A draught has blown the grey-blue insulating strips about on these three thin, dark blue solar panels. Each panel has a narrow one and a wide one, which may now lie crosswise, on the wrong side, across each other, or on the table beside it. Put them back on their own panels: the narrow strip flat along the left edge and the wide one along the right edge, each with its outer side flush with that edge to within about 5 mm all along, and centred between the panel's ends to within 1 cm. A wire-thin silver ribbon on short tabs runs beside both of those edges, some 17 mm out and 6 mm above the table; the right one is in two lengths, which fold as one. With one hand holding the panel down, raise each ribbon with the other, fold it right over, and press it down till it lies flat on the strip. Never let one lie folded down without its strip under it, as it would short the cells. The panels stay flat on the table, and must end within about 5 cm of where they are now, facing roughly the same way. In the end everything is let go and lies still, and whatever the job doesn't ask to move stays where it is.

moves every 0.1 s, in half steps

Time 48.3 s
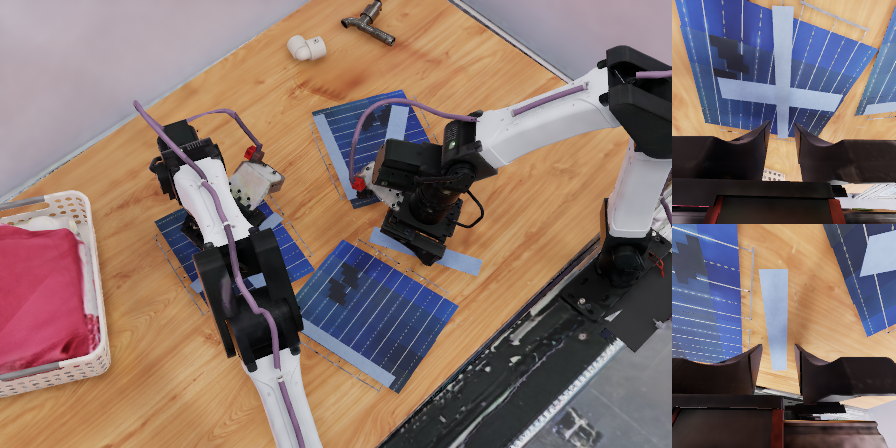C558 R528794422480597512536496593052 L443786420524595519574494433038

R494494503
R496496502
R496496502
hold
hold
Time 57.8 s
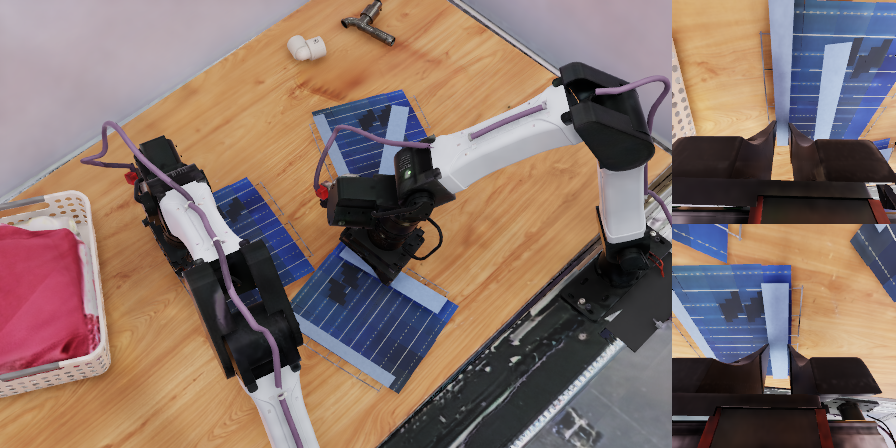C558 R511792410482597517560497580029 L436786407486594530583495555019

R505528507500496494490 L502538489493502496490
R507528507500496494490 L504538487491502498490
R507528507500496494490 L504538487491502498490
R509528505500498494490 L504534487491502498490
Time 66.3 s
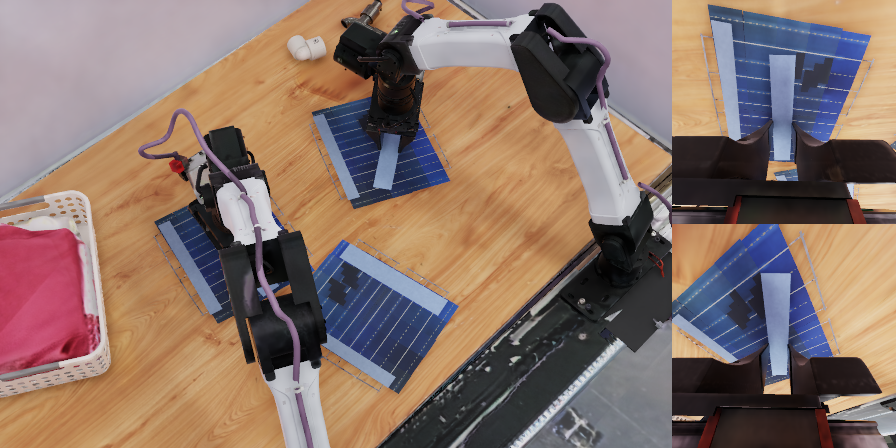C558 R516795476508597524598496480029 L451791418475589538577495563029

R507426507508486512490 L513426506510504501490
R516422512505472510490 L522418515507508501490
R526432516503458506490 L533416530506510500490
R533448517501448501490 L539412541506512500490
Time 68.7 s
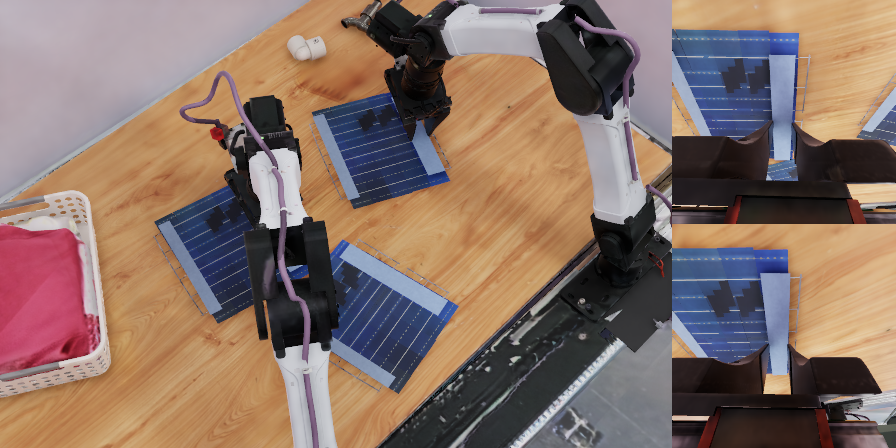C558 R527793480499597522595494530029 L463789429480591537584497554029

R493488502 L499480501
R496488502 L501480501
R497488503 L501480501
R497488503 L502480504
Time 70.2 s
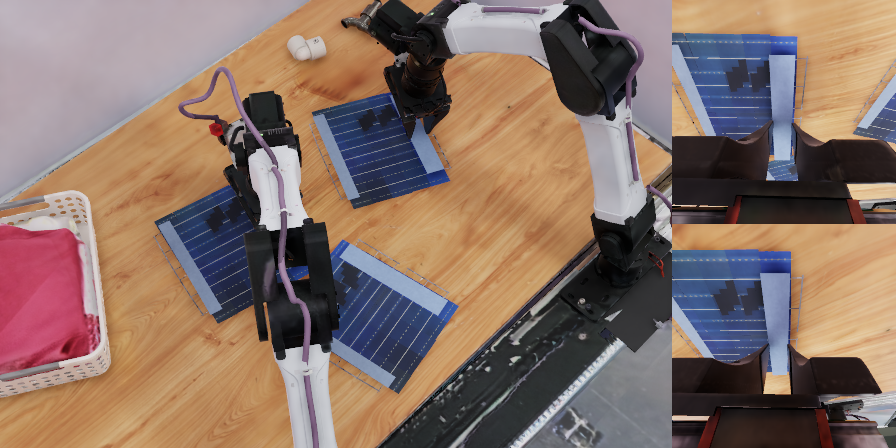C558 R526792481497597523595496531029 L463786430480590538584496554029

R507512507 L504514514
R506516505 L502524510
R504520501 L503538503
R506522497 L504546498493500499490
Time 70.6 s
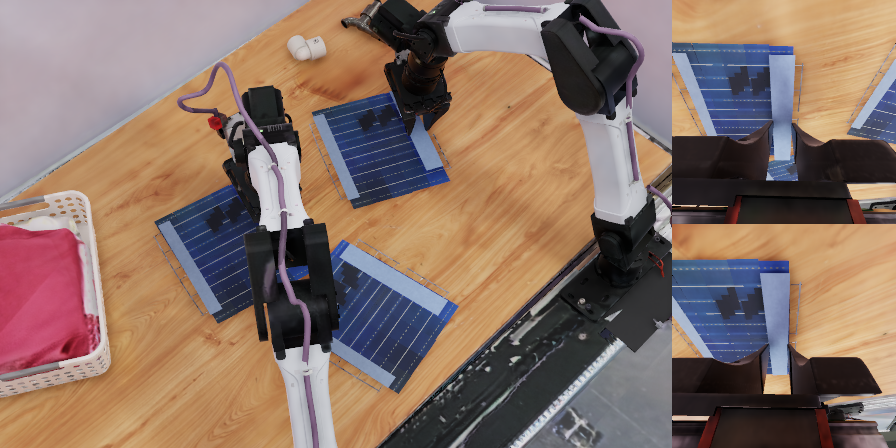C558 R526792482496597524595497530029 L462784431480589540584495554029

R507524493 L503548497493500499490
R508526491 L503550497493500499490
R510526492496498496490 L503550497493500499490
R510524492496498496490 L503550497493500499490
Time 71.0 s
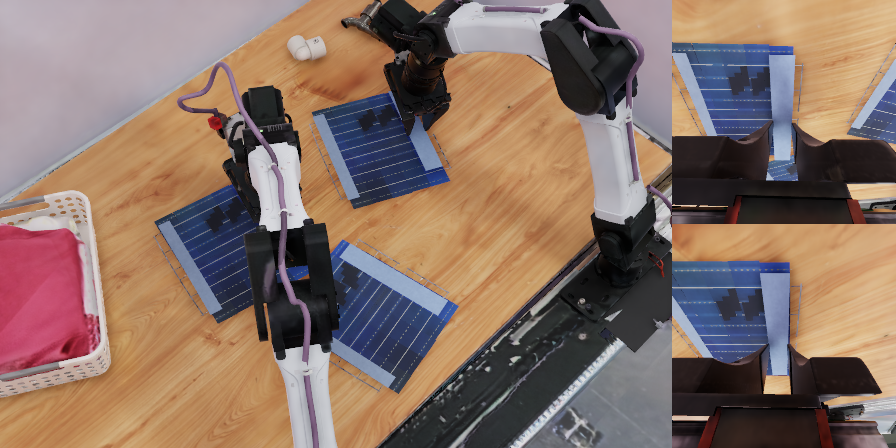C558 R526792483495597525595497530029 L462784431480589540584495554029

R509524490496498496490 L503550497493500499490
R511524491496498496490 L503550497493500499490
R511522491496498496490 L503548497493500499490
R508518491496498496490 L504542493493500499490
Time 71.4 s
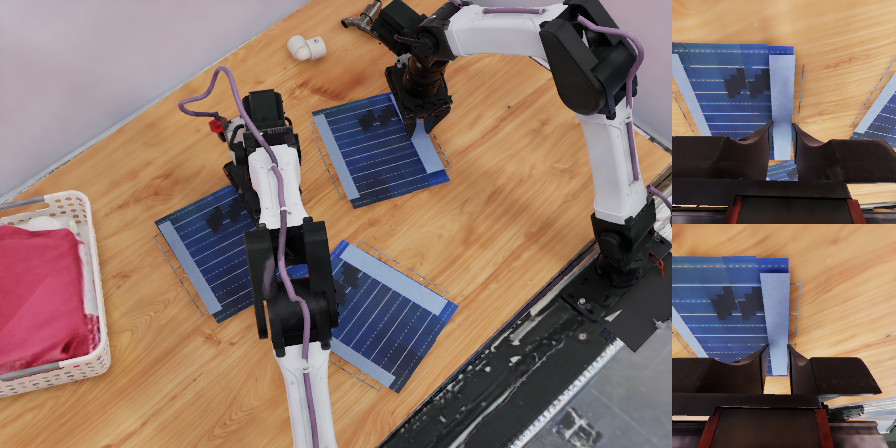C558 R526794482496597524595496531029 L462788432480590539584496554029

R504512496 L504526493
R503510497 L503506497
R501510496 L501496501
R501510496 L503496500
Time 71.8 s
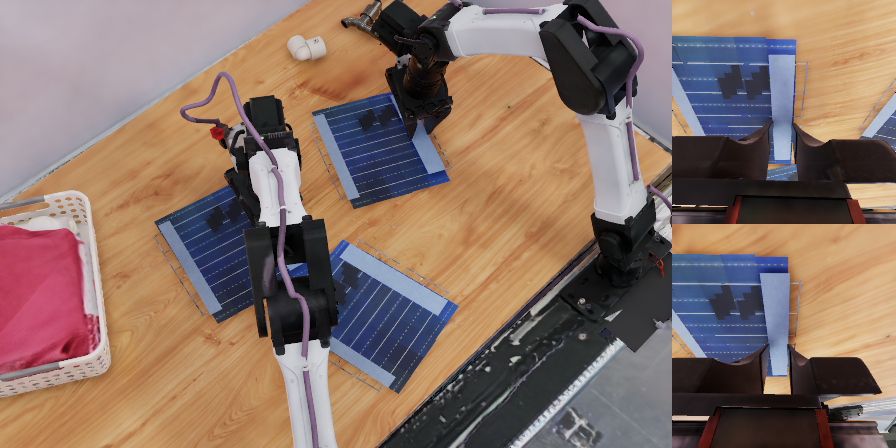C558 R527794482496597524595496531029 L463791431480591537584496554029

R500508497
R501508499
R501506499
hold
hold
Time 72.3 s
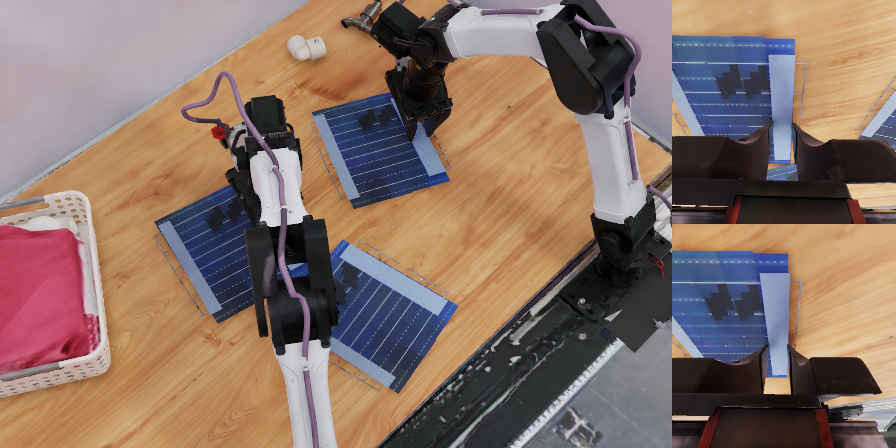C558 R527795481497597523595496532029 L463791431480591537584496554029

hold
hold
R500500500500500500514 L500498500500500500514
R500500500500500500510 L500498500500500500510
R500498500500500500508 L500496500500500500508
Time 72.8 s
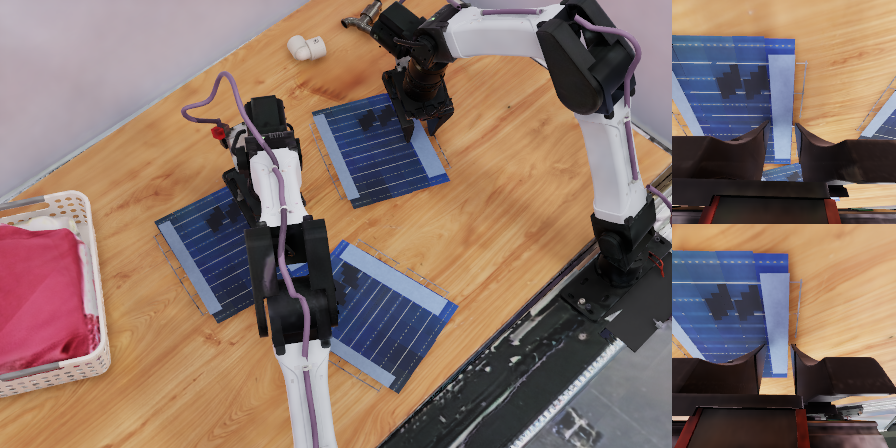C558 R527795481497597523595496532039 L463791431480591537584496554040

L500496500
R499478501504500504500 L499474501504500501500
R497460503507500507500 L500452503507500501500
R496442504510500509500 L499434504511500502500
R495424506513500515500 L499416504514500502500
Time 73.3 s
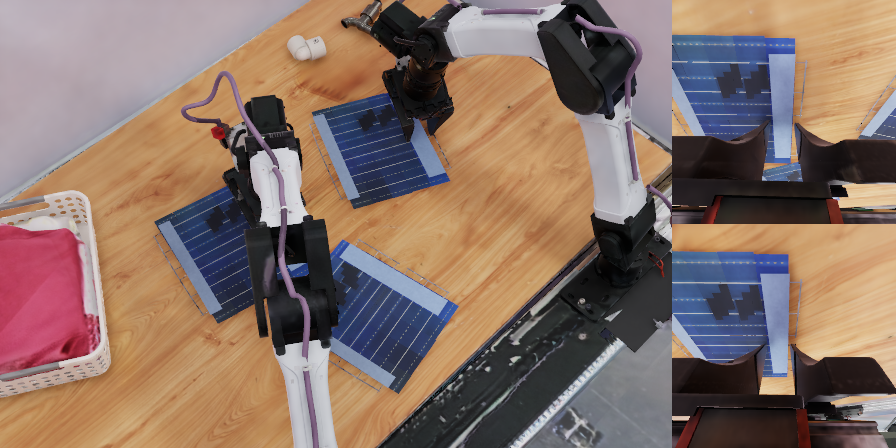C558 R527794482496597524595497532039 L463790431480590538584496554039

R496420502511500518511 L524406519520504496488
R500428497504500520511 L550408532522508488488
R505448491498500517509 L558422537522510485491
R511466485494500516514 L573434545520512481487
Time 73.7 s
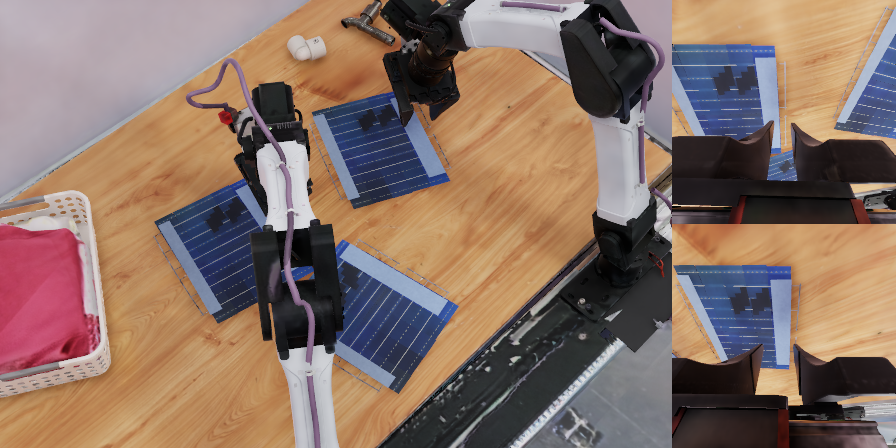C558 R526786483488596526595504531051 L469783434485588544585489551025

R510474480492498517513 L579442547522512479488
R506472481494498519509 L573446547520510481492
R499466486495498523514 L578456551520510478500
R494464492498498526513 L581464557520510478500
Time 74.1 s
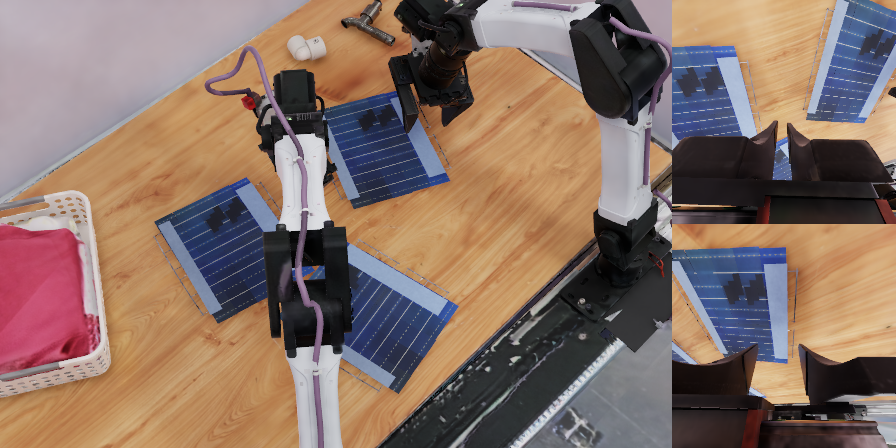C558 R529786480483597520595510530070 L480778439496586551587477545015

R493466493500498524509 L575474557520510478500
R494468492498496526514 L579490558519510479500
R491468492498496526513 L582502558519512476500
R491470492498496526509 L576502559519512479500
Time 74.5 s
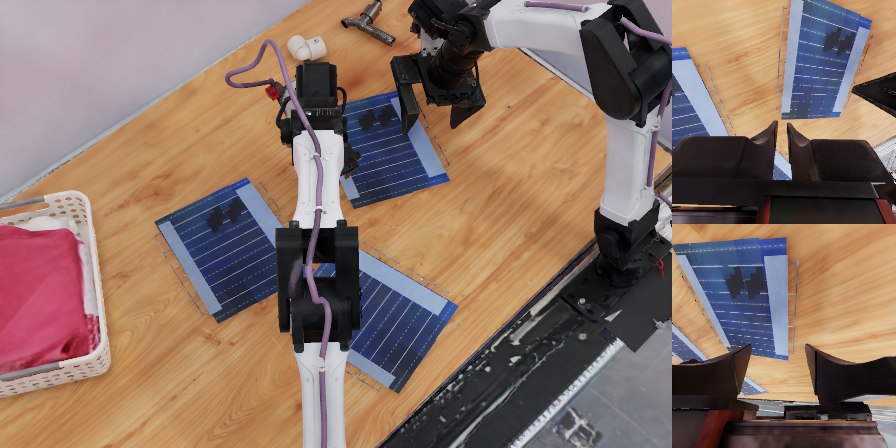C558 R530785478476596516594519529087 L491778445507583556586467539015

R491472492500498527500 L572506560520512478500
R490474493501496525500 L562506559522510479500
R490476493500498524500 L554506557523508480500
R487474499502496521500 L541504550519506485500
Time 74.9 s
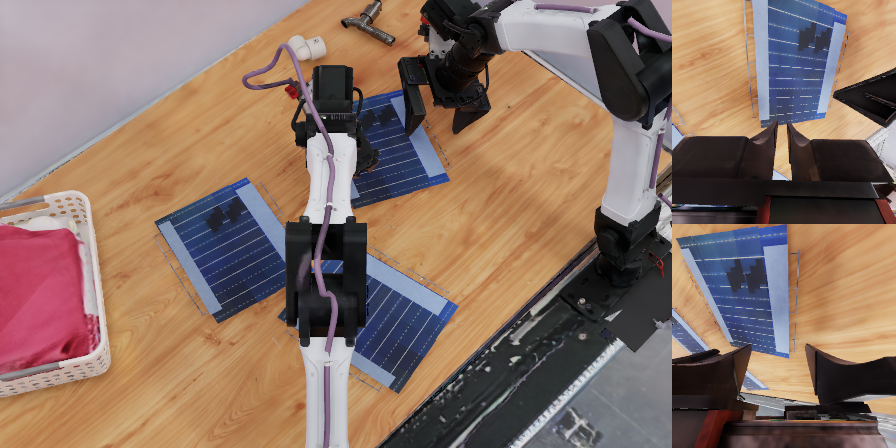C558 R530786476469594512592526527087 L500781450516578560584457533015

R486482501504496517500 L527512538515506489500
R487488502505496513500 L517522526508504494500
R487492502506498511500 L509528519505502494500
R489494503505498510500 L505530515
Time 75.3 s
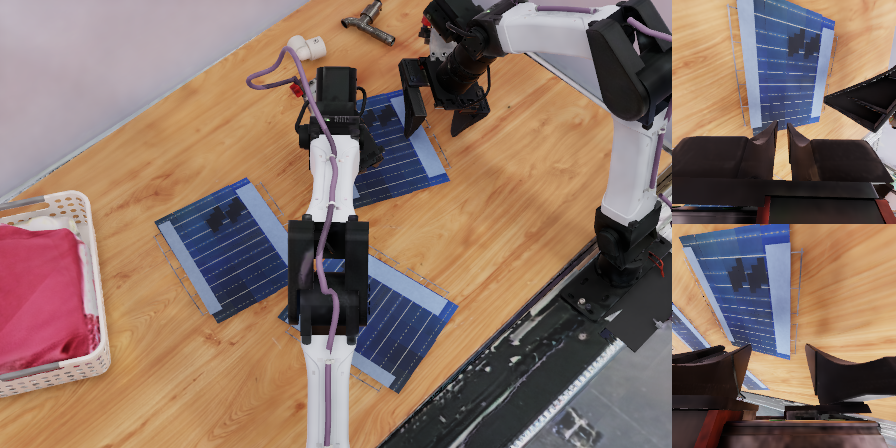C558 R530787476467594511592529528087 L502783453519576563583454531015

R489496503505498507500 L505532513
R489496503505498507500 L503532511501502499500
R490500505503498506500 L503532511
R492504503503498506500 L503528511
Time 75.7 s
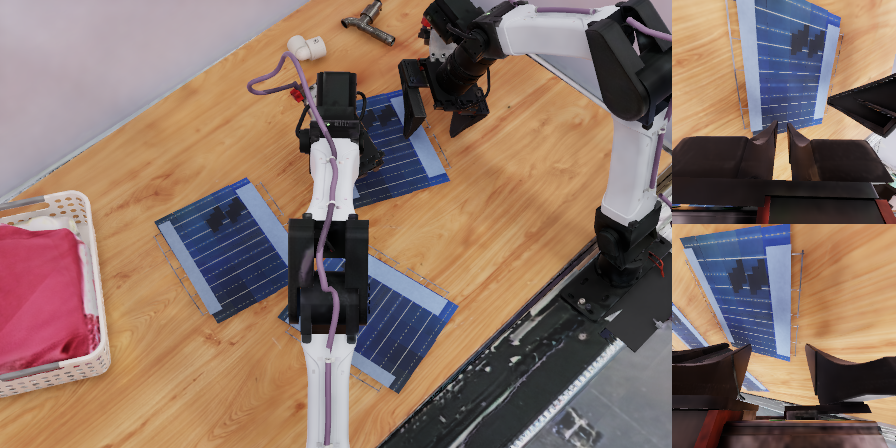C558 R530787476466593512591530528087 L502786453519576562583454531015

R493502502 L503522511
R494502500 L502518510
R494500500 L503516508
R493498502 L503516508
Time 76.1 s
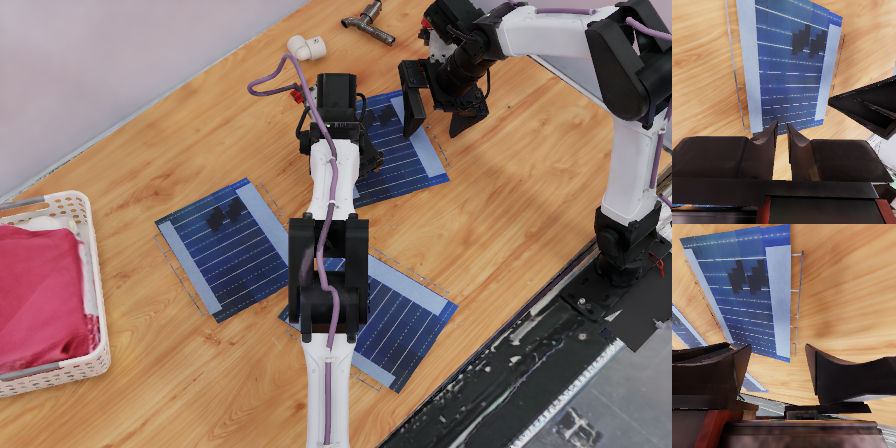C558 R530788476466593512591530528087 L502787453519576562583454531015

R493498502 L503514508
R494498500 L503512508
R496498499 L502512507
L503508506
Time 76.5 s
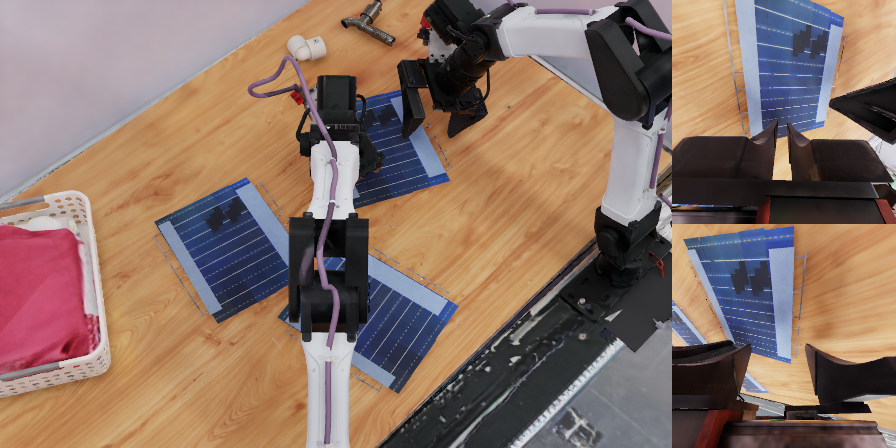C558 R529788476464593513591531529087 L502788454519575563583453531015

L503504503
hold
hold
hold
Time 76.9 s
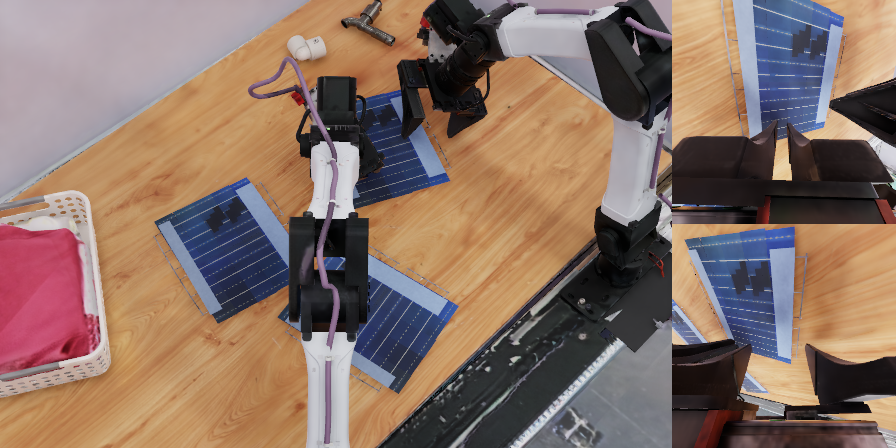C558 R529788476464592513590531529087 L502789455520575563583453530015

hold
L501512499
L503524497
L503530497
L501530499
R500508500 L500524503
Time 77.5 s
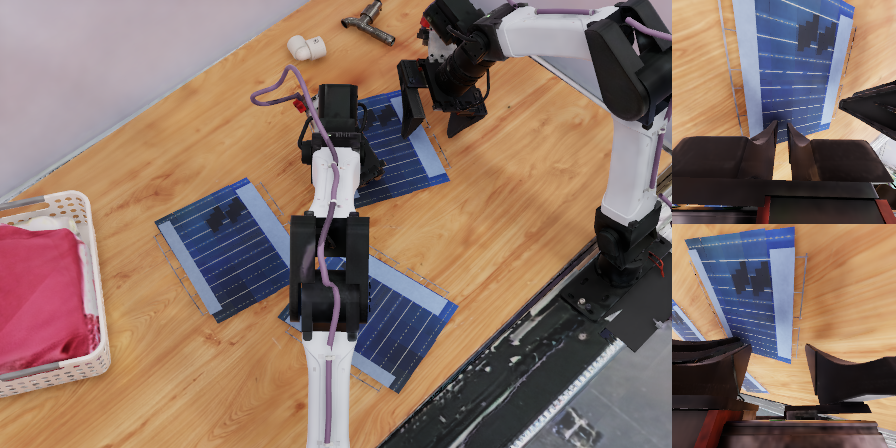C558 R529788476464592513590531529087 L503792454520575563583453530015

R499520499 L499524504
R499526499 L499528501
R499530501 L497536497
R497530506 L497536494
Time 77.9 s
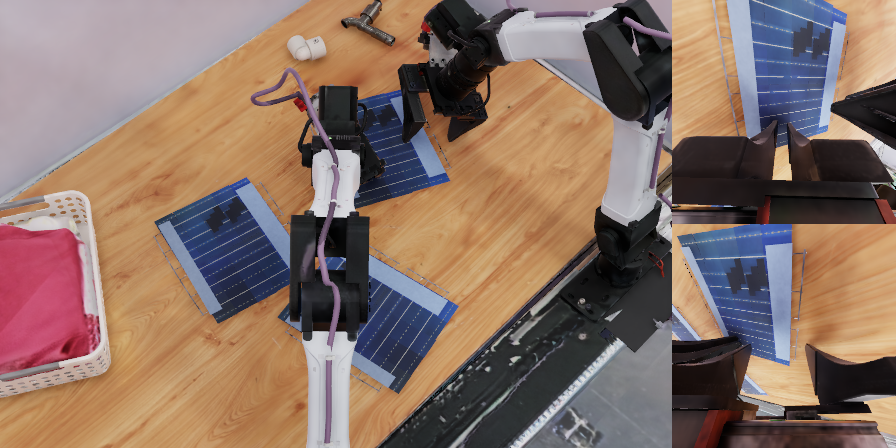C558 R529790476464592513590532529087 L503793456521573565583451528015

R497534506 L495536490493500502500
R497532503 L495536487492498503500
R499526501 L494536486490498502500
R499528501499502499488 L494536486490498502500
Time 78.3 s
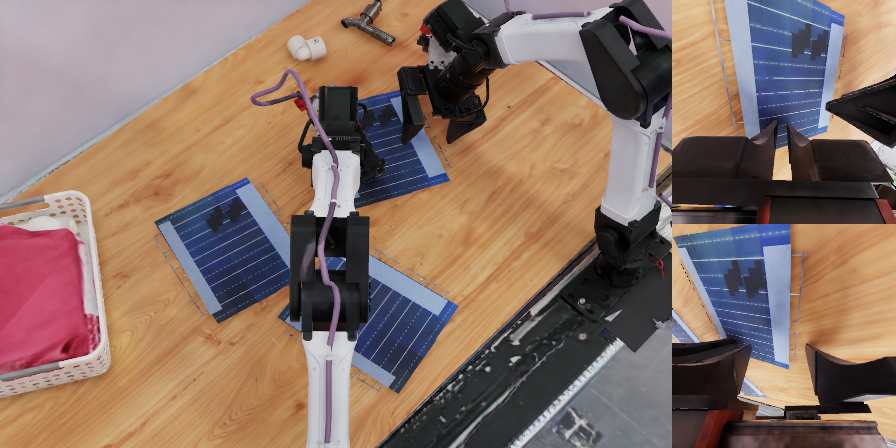C558 R529791476463592513590532529086 L503793456521572566582451528015

R499530501499502499488 L494536486490498502500
R497530500499502499478 L494530486490498502500
R499530499497502497486 L494526486490498502500
R500528497497502497478 L495526487490498502500
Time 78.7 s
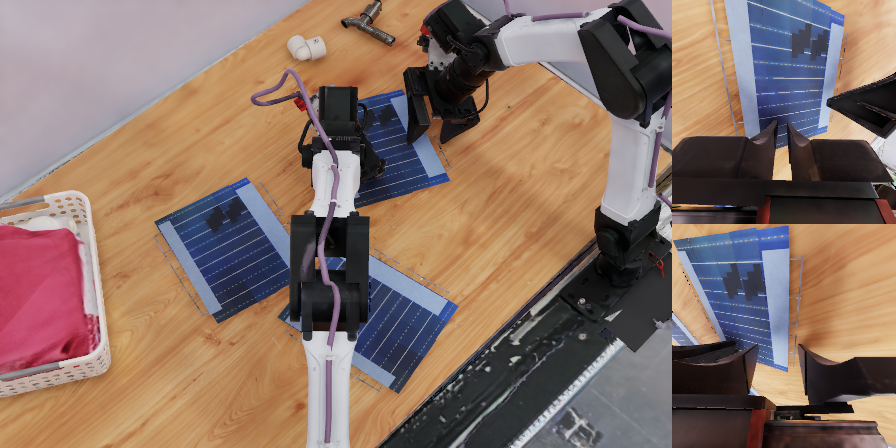C558 R529792477463592515590531529062 L503793456521572566582451528015

R500522497494500497486 L495526487490498502500
R497512494496500499490 L495526487490498502500
R488502492 L494526486490498502500
R488496492 L495526487490498502500
R488490492 L495526487490498502500
R488488492 L495526487490498502500
R484482491 L495524487490498502500
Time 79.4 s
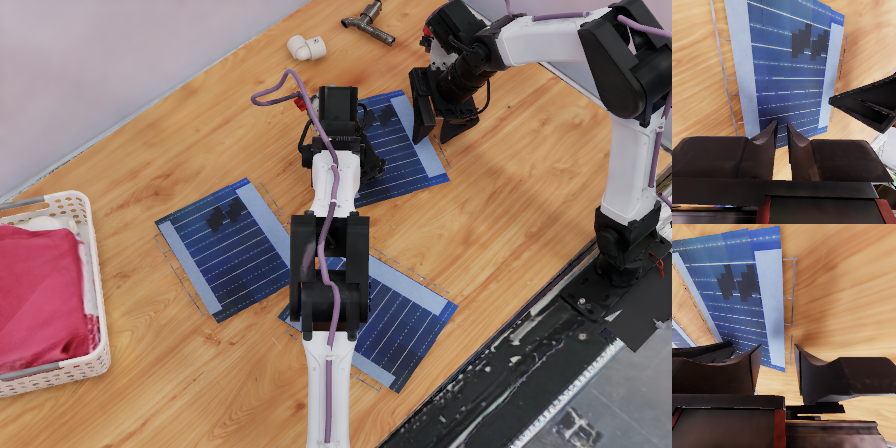C558 R530793477465592515591530528051 L503793456521572566582451528015

R483478490 L495524487490498502500
R483478492 L495526487490498502500
R481480494 L495524487490498502500
R484484497 L495524487490498502500
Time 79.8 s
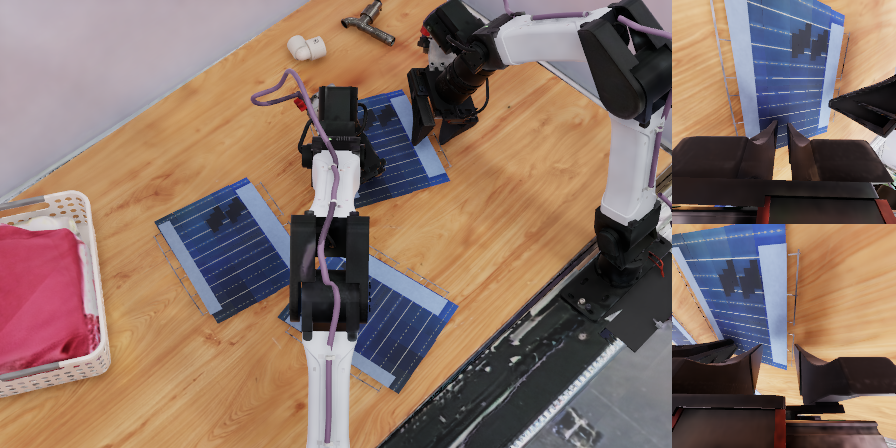C558 R529792476465593513591530529051 L503793456521572566582451528015

R486484498 L495524487490498502500
R489484501 L495526487490498502500
R487484502 L495524487490498502500
R489486501 L495526487490498502500
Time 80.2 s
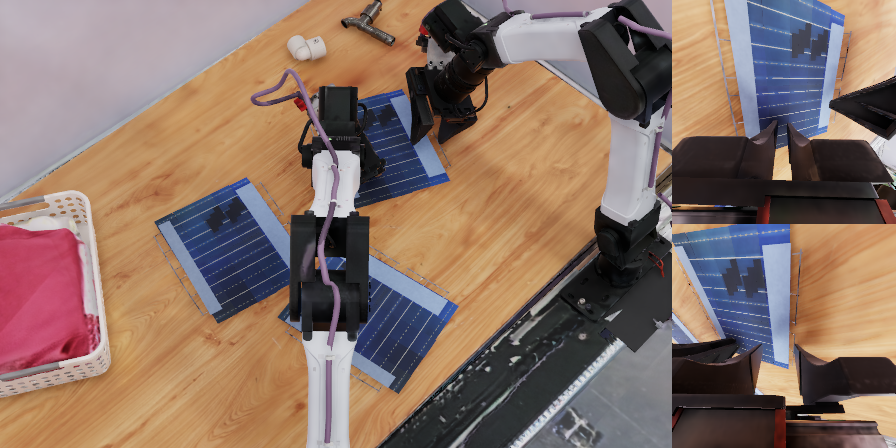C558 R529791476465593513591530529051 L503793456521572566582451528015

R492490500 L495524487490498502500
R494496500 L495526487490498502500
L495524487490498502500
L495526487490498502500
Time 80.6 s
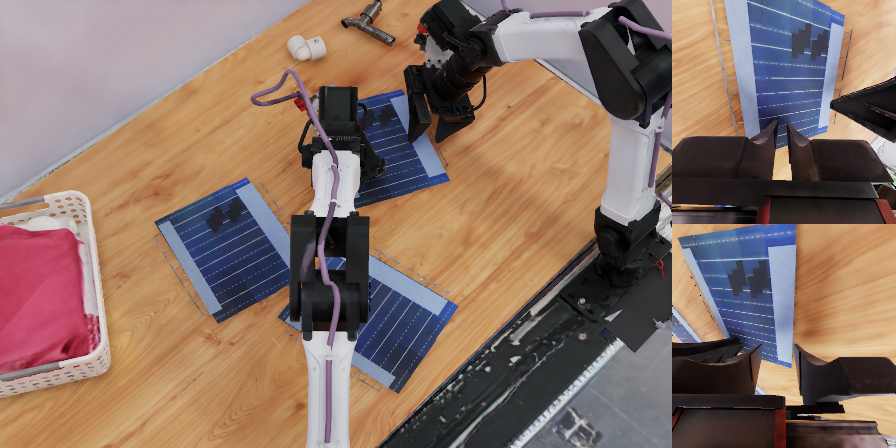C558 R528790476464592513591531529051 L503793456521572566582451528015

L495524487490498502500
L495526487490498502500
L495526487490498502500
L495524487490498502500
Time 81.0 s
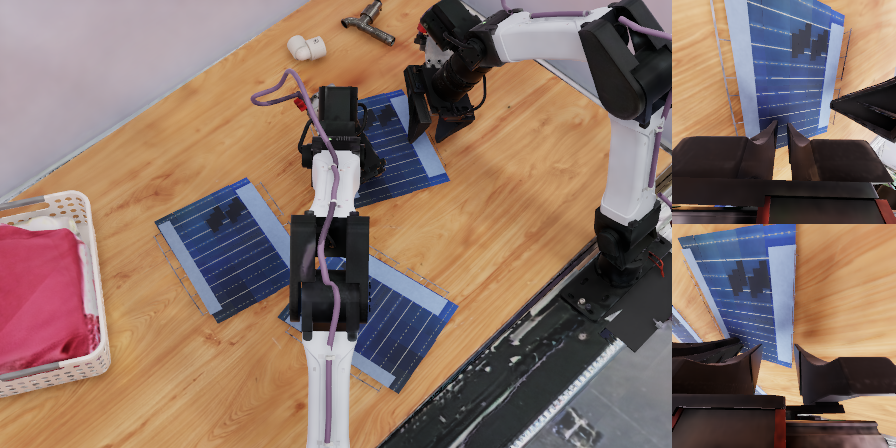C558 R528790476464592513591531529051 L503793456521572566582451528015

L495524487490498502500
L495526487490498502500
L495524487490498502500
R499498504 L495524487490498502500
R497496506501500501500 L495524487490498502500
R497500506501500501490 L495526487490498502500
R499504504500500500490 L494526486490498502500
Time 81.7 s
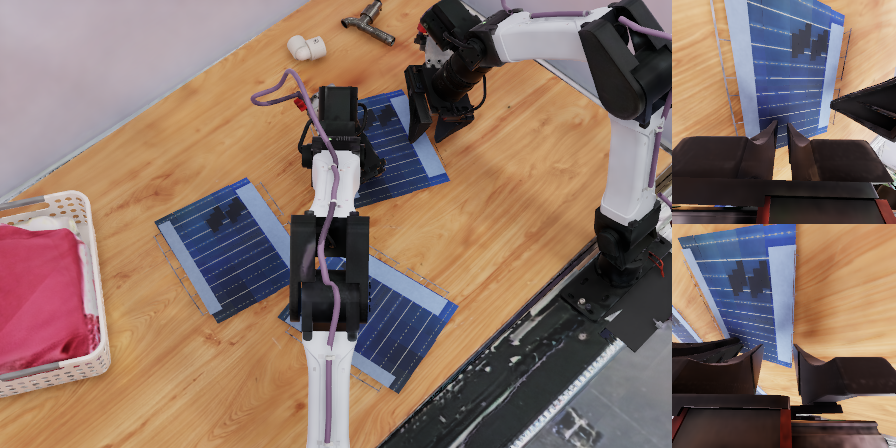C558 R528790476464592513591531529045 L503793456521572566582451528015

R499506504500500500482 L495524487490498502500
R497510506500500500488 L495526487490498502500
R497512506500500500483 L495524487492498503500
R495514506500500500490 L495526487490498502500
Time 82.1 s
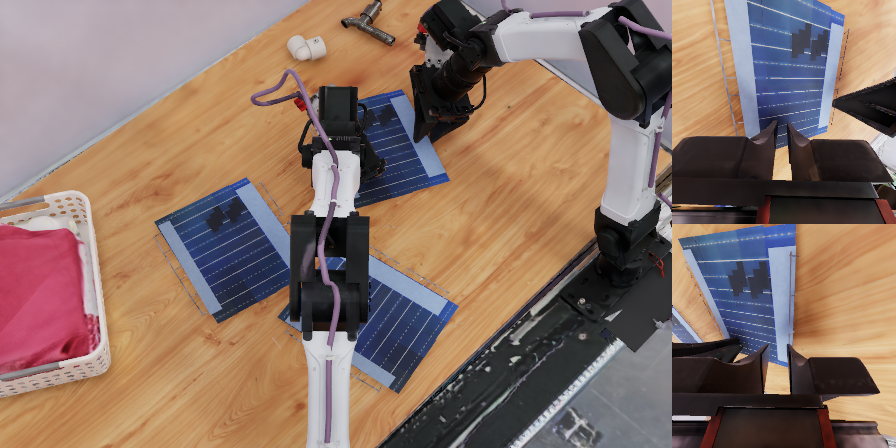C558 R528790476464592513591531529025 L503793456521572566582451528015

R493516507500500500489 L495524487490498502500
R493520510500500500495 L495524487490500502500
R492520512501500501495 L495524487490500502500
R491516513 L495524487490498502500
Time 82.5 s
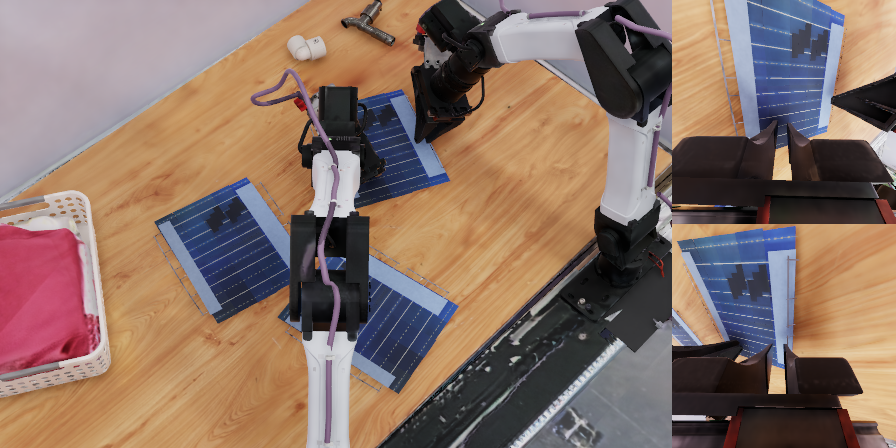C558 R527791477464592513590532529017 L503793456521572566582451528015

R492514512 L495524487490498502500
R492516509 L495524487492498503500
R495520506 L495526487492498503500
R497524506499500499500 L495524487490498502500
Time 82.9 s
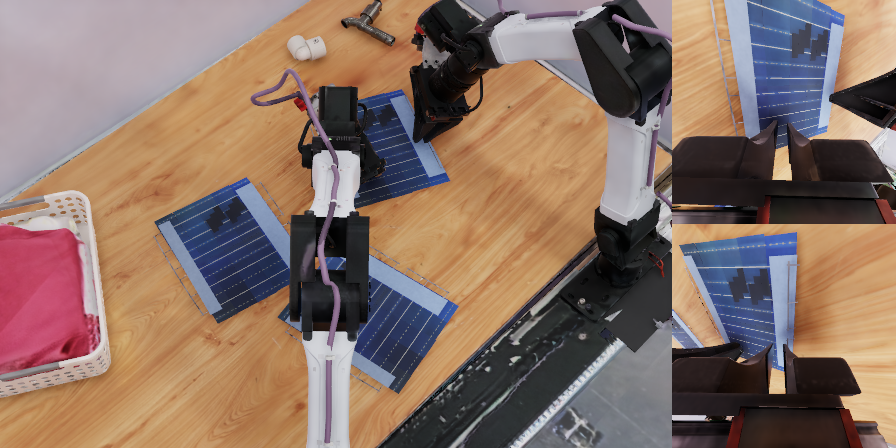C558 R526792478463592514590532529016 L503793456521572566582451528015

R499526504497500497500 L495524487490500502500
R500528500496500496500 L496524486490500502500
R501524501 L495524487490500502500
R504522501 L495524487490498502500
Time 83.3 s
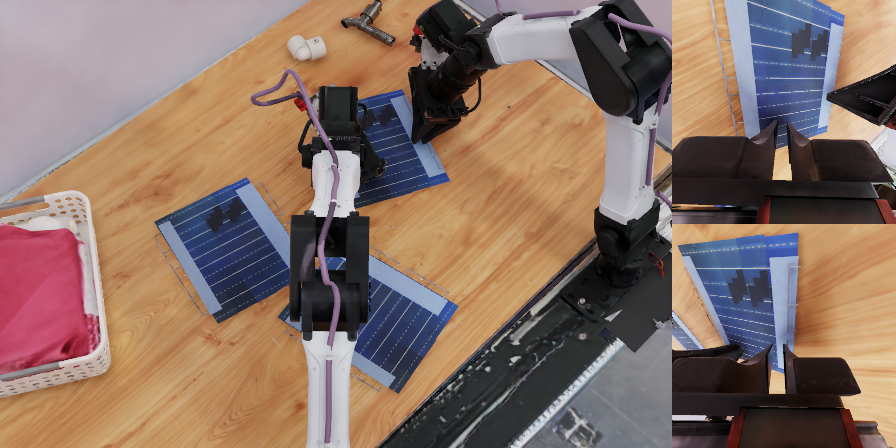C558 R526793478463592513590533529016 L503793456521572566582451528015

R496490507503502500500 L496484502497498503500
R491456513509502505500 L498442517504498501500
R491428516515502511500 L498408517510498501500
R492406515519500515500 L498372517518500501500
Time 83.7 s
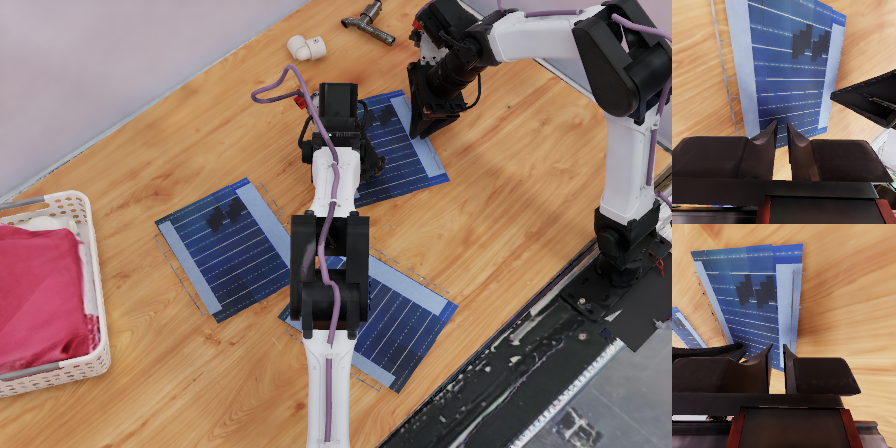C558 R525789479460590516589534530016 L503792456521574564583452529015

R495404509519500515500 L499350516524500500500
R496432507515500511500 L499350518527500500500
R500466503507502504500 L500350521530500500500
R504492498 L500354524530500500500
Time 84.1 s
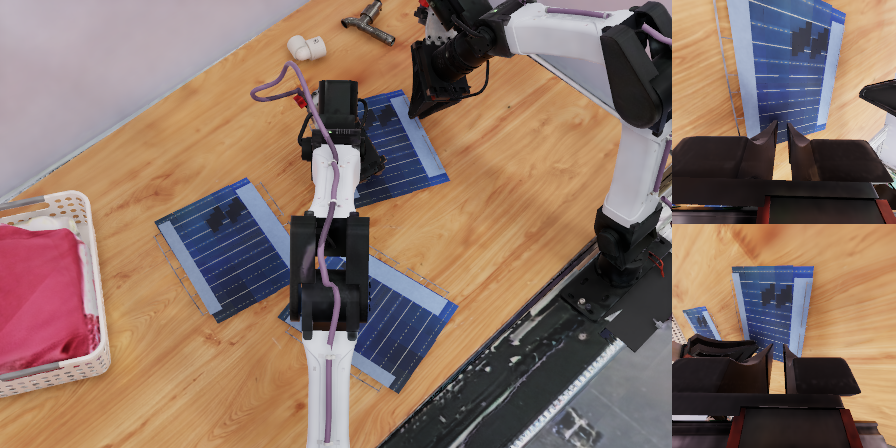C558 R523779480455586523587537533016 L503790455521574564583452529015

R504484498503502500500 L500338524533500500500
R504484498 L498348523530500500500
R504484498 L498352523530500500500
R503486500 L498358523530500500500
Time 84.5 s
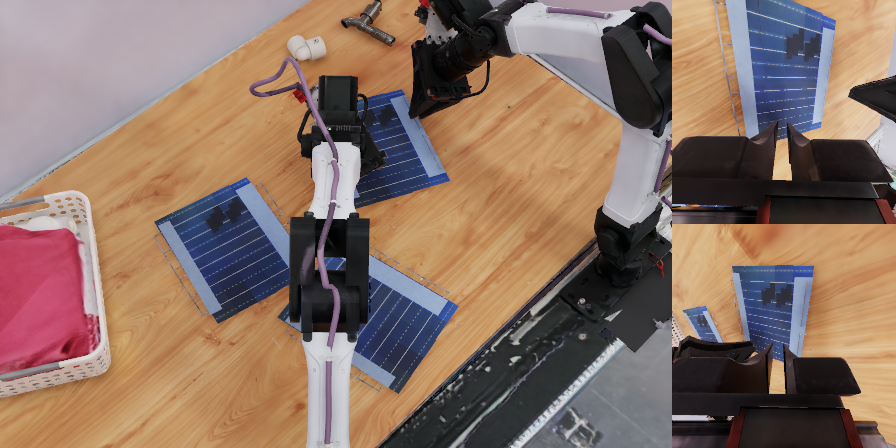C558 R524778480455586523587537533016 L503787456521573565583451528015

R497490494501500499500 L488354513526498502500
R497494494 L488356513526500502500
R496496496 L488358513526500502500
R493500493497502497500 L479352511524500503500
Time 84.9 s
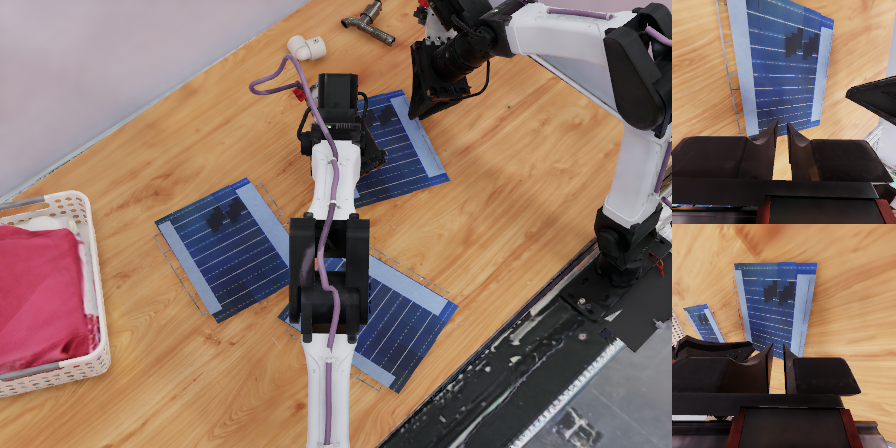C558 R523778479454586522587537533016 L503786455521574564583452529015

R493498496 L481356512524500503536
R494498497 L482358514524500503536
R491508495497502494500 L472364504522500506525
R488516489495502493500 L456372495517500508500
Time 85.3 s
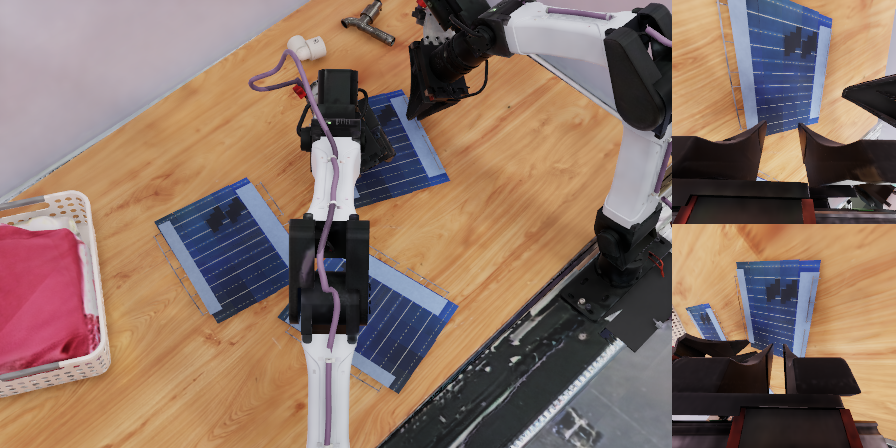C558 R522777478455587521587538532016 L503784453521575563583453529051

R482524484492500490500 L444384487516498509537
R482532481491500489500 L436392485515498511537
R485542484488502486500 L449416491513498509526
R489548482487502485500 L467444494510500507500
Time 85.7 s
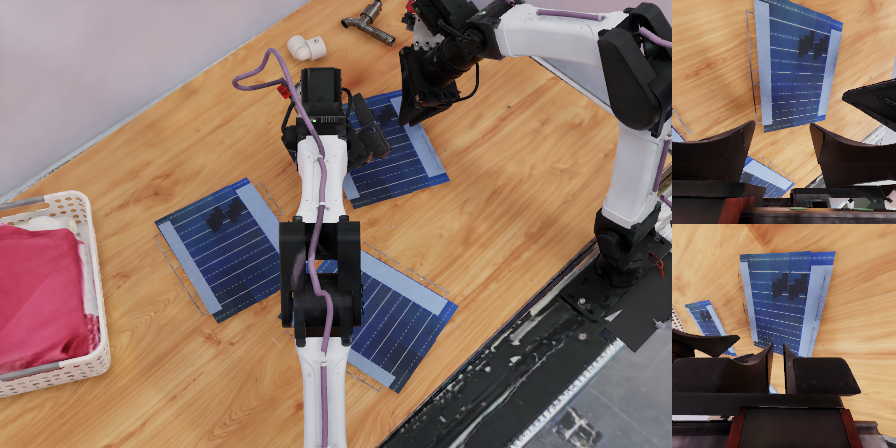C558 R519778475456588518587537532016 L496782451518577561584455531088

R489548485488504486500 L483464498509502505500
R492544488490502488500 L487472502507502504500
R495540490492502488500 L489472509509502505500
R498540496494502489500 L489472512510502504500
